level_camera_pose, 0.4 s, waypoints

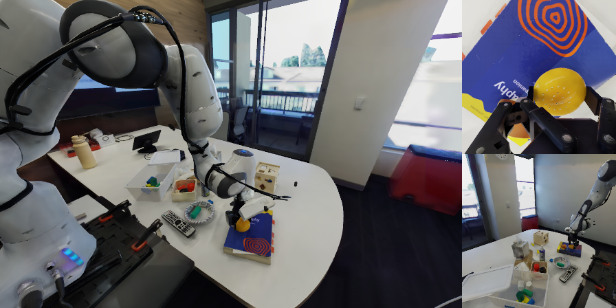R 42 568 488, 1 100 2, -87 1 -49, 72. Camera 643, 0 43 90, 100 1 0
R510642372501600502413501451072

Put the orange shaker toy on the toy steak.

R515639391499600500413500451032
